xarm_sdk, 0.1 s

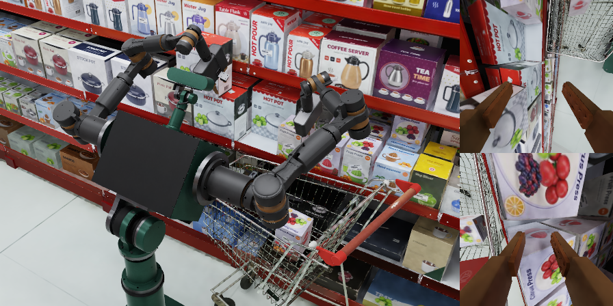R 757 -225 190, 48 9 -87, 88 -8 47, 26. L 602 92 356, 44 -7 -89, -90 -1 -44, 51. Base. Head 0 30. Camera -825 -908 1237, 69 46 -56, 56 -83 0
right.set_servo_cartesian([757.0, -225.1, 190.4, 151.5, -6.4, 88.6])
right.set_gripper_position(301)
left.set_servo_cartesian([601.6, 91.7, 356.5, -153.7, -3.8, -91.3])
left.set_gripper_position(603)
base.move(0.0, 0.0, 0.0)
head.move(0.0, 29.9)

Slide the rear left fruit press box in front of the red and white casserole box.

right.set_servo_cartesian([762.3, -225.0, 180.3, 151.5, -6.4, 88.5])
right.set_gripper_position(291)
left.set_servo_cartesian([601.5, 91.7, 356.7, -153.7, -3.8, -91.3])
left.set_gripper_position(585)
